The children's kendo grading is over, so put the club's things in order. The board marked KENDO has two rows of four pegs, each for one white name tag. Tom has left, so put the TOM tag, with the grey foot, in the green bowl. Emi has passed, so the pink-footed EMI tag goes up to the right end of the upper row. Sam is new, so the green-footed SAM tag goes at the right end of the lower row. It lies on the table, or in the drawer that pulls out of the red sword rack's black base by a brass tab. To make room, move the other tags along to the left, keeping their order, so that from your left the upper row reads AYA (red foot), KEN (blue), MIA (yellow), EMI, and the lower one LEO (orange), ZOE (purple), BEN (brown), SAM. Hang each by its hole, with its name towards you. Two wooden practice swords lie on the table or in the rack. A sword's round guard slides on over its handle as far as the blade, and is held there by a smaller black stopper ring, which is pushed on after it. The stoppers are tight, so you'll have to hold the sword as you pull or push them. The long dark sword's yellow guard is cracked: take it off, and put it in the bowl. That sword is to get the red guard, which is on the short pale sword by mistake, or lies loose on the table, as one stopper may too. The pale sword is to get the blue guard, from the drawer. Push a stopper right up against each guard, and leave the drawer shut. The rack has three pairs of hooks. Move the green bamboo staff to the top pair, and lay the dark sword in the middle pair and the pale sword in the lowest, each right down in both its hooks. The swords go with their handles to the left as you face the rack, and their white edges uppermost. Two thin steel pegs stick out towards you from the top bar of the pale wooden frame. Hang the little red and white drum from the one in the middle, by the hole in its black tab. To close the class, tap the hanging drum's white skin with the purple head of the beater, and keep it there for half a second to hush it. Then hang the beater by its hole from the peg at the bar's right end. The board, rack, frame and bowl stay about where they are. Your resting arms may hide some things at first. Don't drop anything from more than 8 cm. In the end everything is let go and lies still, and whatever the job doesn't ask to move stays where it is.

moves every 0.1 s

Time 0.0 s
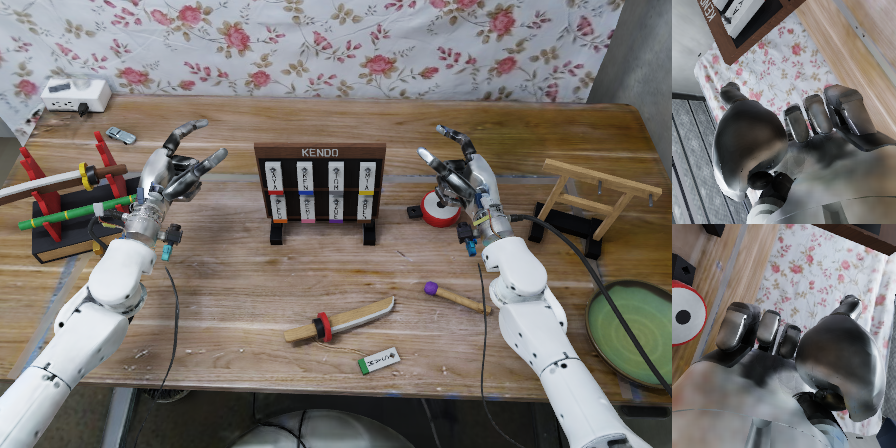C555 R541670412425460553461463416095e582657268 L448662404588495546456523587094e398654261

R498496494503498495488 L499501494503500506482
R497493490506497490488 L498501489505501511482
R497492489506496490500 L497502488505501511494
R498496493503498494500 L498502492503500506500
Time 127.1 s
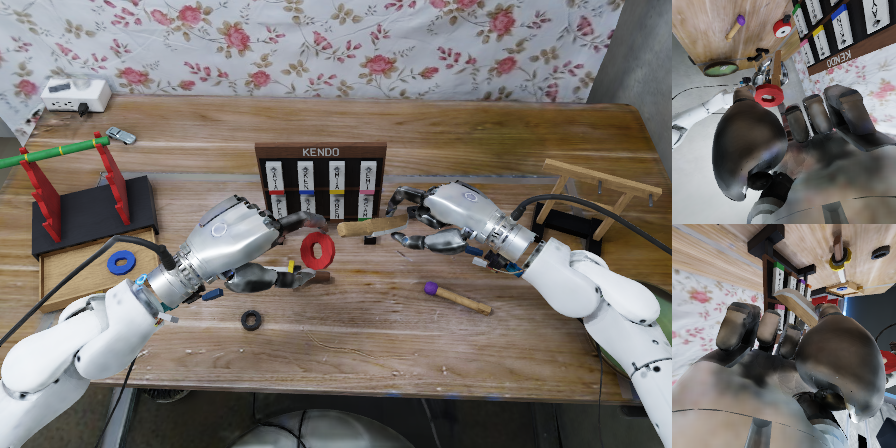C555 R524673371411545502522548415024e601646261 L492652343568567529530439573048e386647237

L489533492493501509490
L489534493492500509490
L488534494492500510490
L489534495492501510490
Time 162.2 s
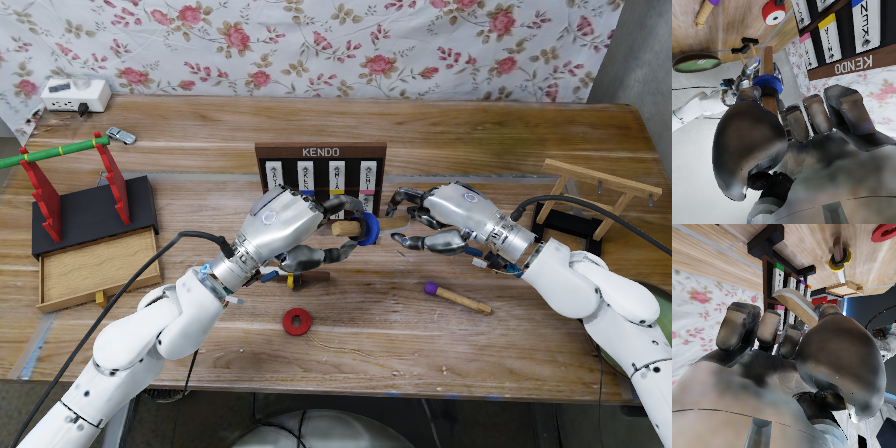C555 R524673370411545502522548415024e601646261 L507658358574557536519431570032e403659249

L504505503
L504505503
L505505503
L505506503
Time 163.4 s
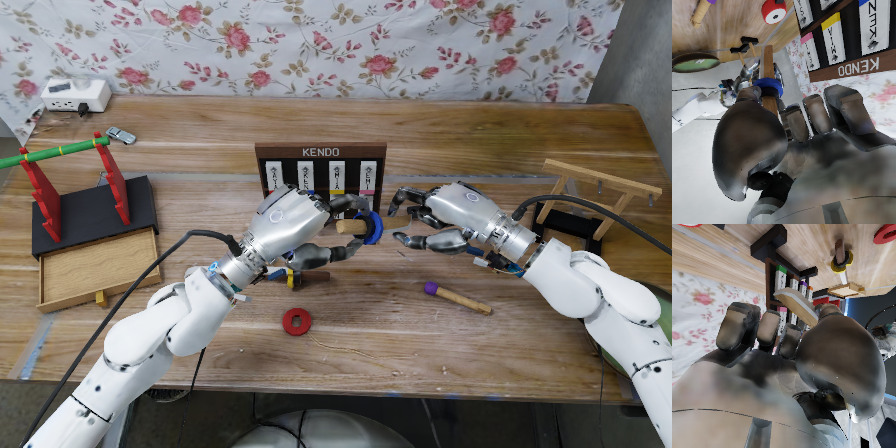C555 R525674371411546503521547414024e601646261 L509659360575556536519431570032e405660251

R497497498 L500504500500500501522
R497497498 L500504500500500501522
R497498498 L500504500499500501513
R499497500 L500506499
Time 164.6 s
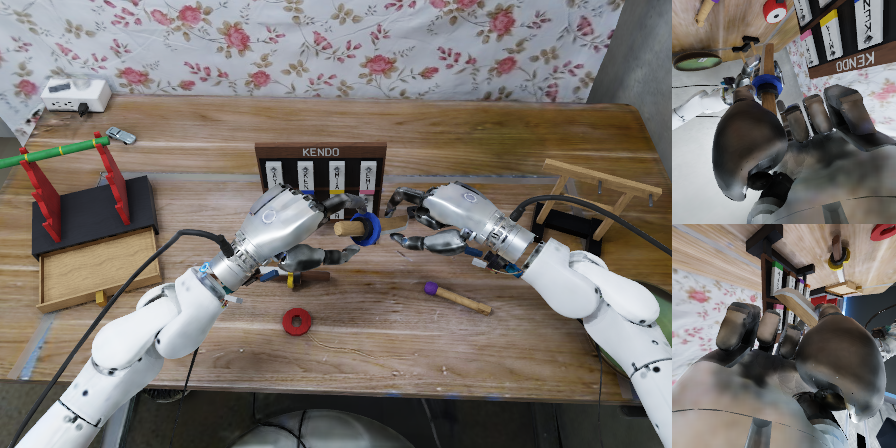C555 R523673370411545502522548415024e601646261 L507657358574557535519431570047e402659249

R502502502 L478479484
R502502502 L478480484
R501501501 L478480484
L474481486
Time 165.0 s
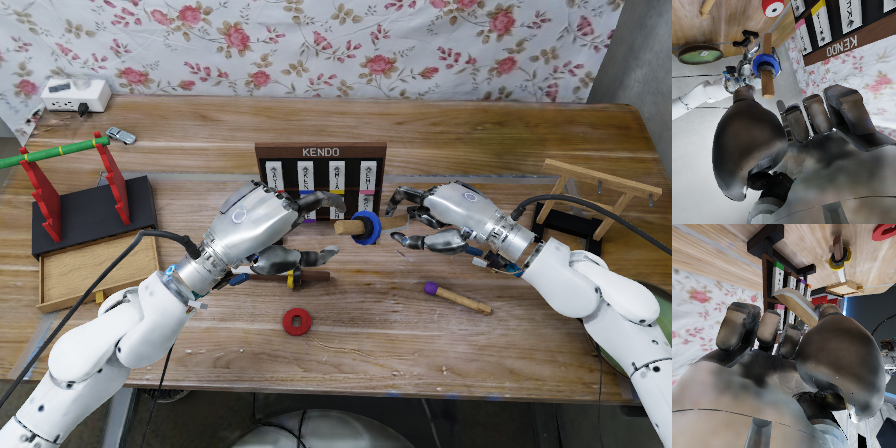C555 R524673370411545502522548415024e601646261 L499648351575557535519431570047e396655242

L471483488
R495503497492500502490 L467488493
R490506494484499503490 L464493498
R486508491482498503490 L462494501
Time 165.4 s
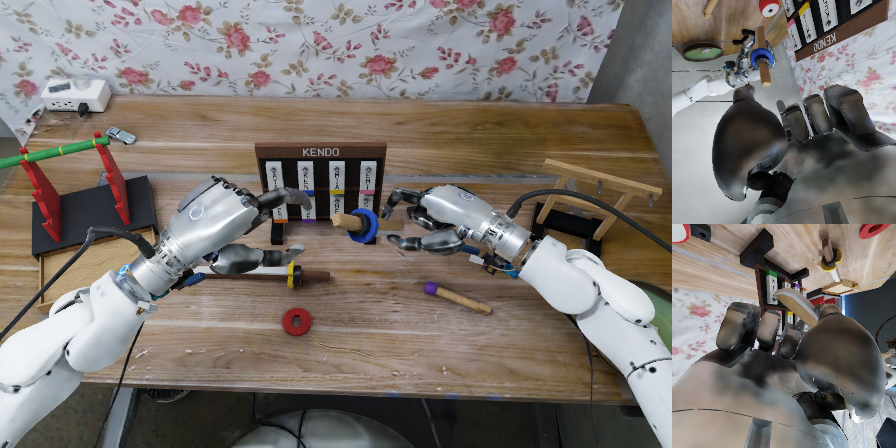C555 R522674369409542496521536409024e601646261 L486641348575556535519431570047e387648237

R486507491482498503490 L461496503
R486506492482499504490 L461496503
R486506492482499504490 L461496503
R486507491481498503490 L461495503
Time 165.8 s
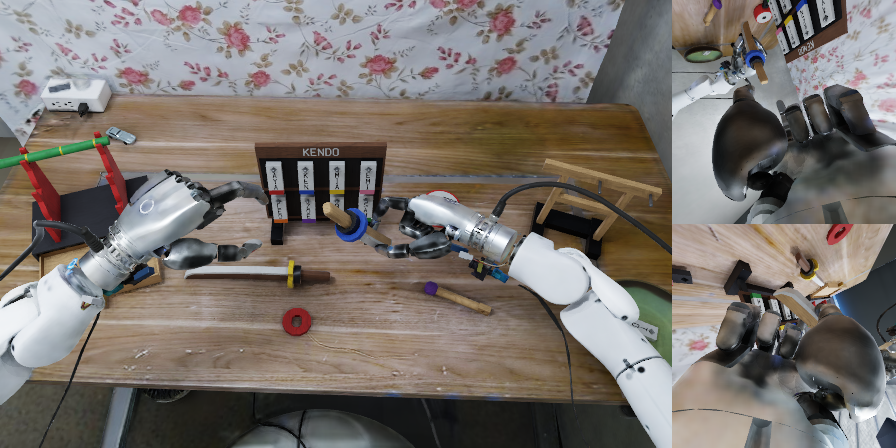C555 R517677366408535484521511403024e601646261 L472639348575557535519431570047e382642235

R486506492482498503490 L462495503
R486505493482498504490 L465499504503500507500
R486505493482499504490 L468503504505501512500
R485505493482499504490 L485508505507502515500
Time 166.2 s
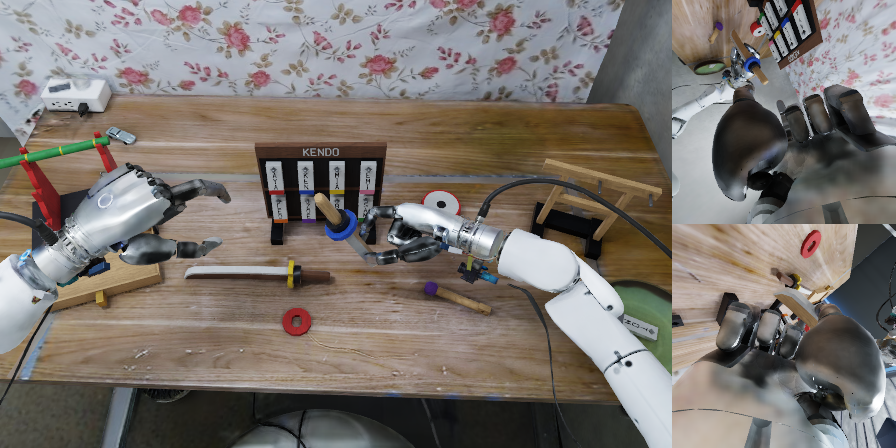C555 R512680363406525475522486404024e600646263 L460639349569563537528431567047e377636235

R485504492482498504490 L501513506508502517500
R485504493482498504490 L517515504508503518495
R486504494482499504490 L524515502508504518495
R486504493482499504490 L529515501509504518495
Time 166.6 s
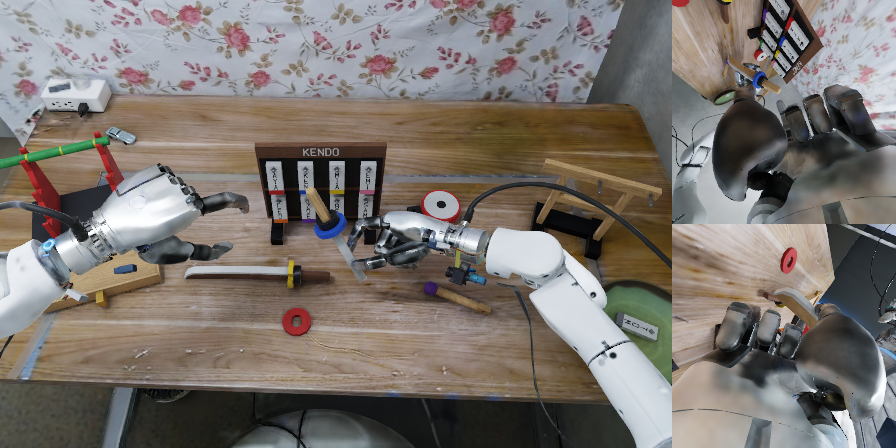C555 R507682360406512468525462411024e597647266 L465647351552574542547434558044e376634240

R485505493482498504490 L530515502509504517500
R485505493481498504490e495499513 L531515501508504517500
R486505494481499504490e495499513 L530515501508504518500e500497523
R492504497489499501490 L531515501509504518495
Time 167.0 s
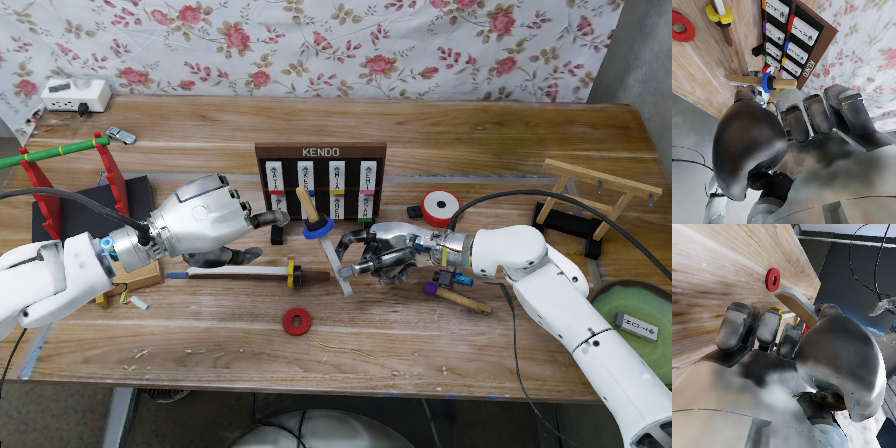C555 R502685357406499465529442424024e595648270 L476655352533581549566443549040e376634248

R497501500 L531515501509505517495
L532515501508505517500
L532513502508504517500
L523504500506503509500
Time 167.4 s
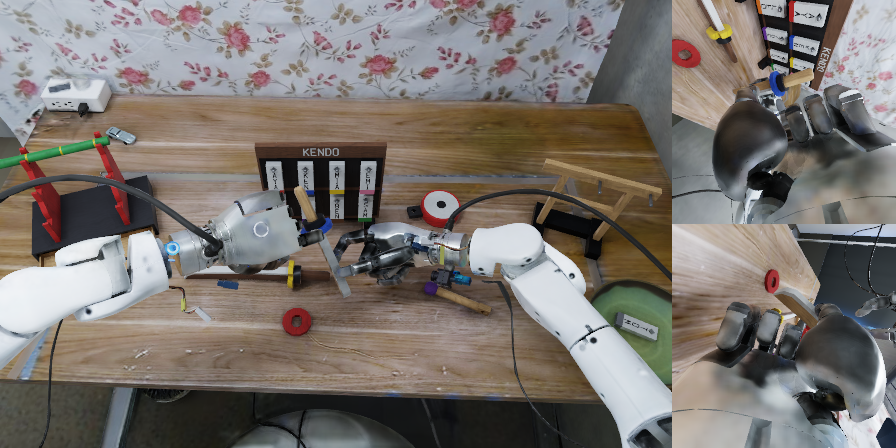C555 R501685357406499465529441424024e595647271 L486662354516582556580456541036e380637258

L521503499505503507500
L518509502505502510500
L521509500505503510500
L515502500503502505500
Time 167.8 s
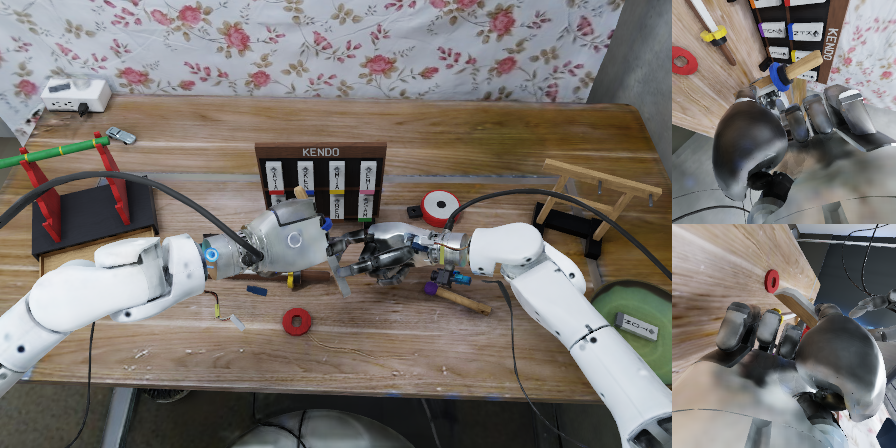C555 R501685357406499465529441424024e595647271 L492666354507580560586465537036e384640264

L512501500503502504500
L510503501503501505500
L511504499502501505500
L510503499502502504500
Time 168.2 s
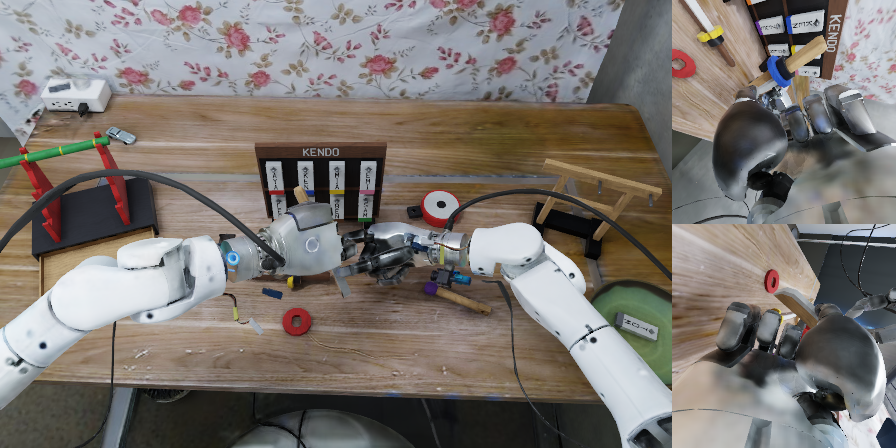C555 R501685357406499465529441425024e595647271 L496668355502578563589470534036e387642268

L509502500502502504500
L507503500502501504500
L507503501502500504500
L507503500502501503500
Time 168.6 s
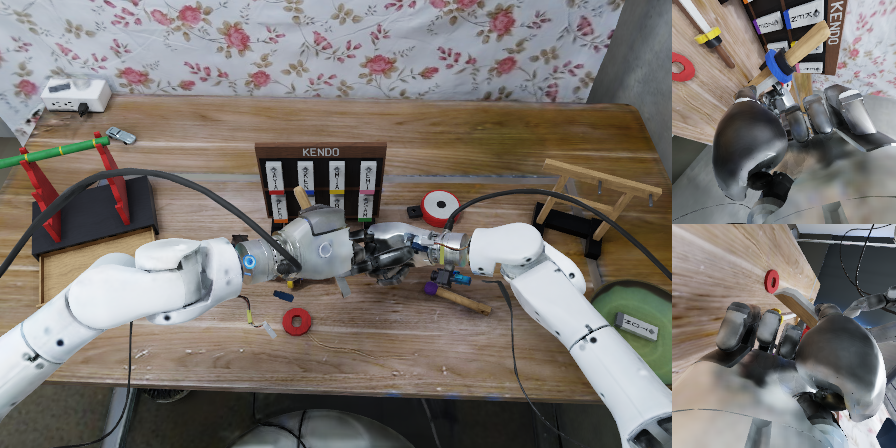C555 R501685357406499465529441425024e595647271 L498669355498576565591474533036e390643271

L505500499
hold
hold
hold
L497504505
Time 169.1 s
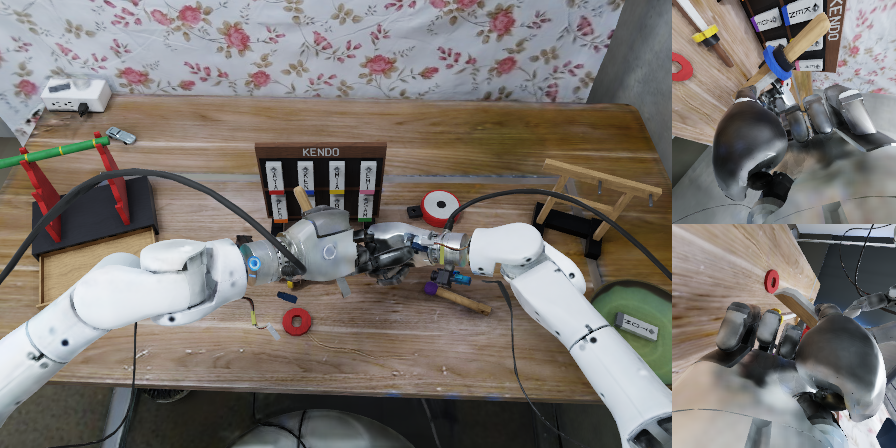C555 R501685357406499465529441425024e595647271 L499670355499576565591474532036e390643271

L495508509501502499500
L492511511
L492509508500501500500
L495507506
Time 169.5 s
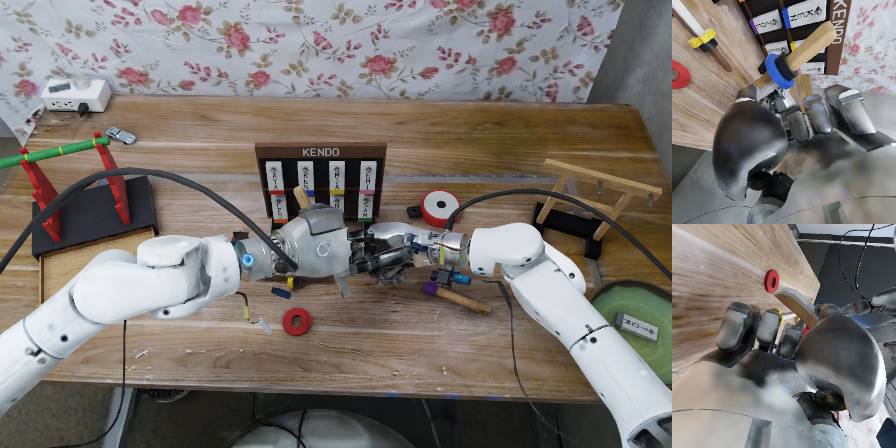C555 R501685357406499465529441425024e595647271 L497672358501575566592473529036e389642271

L496506507
L496506507
L497505506
L498505506
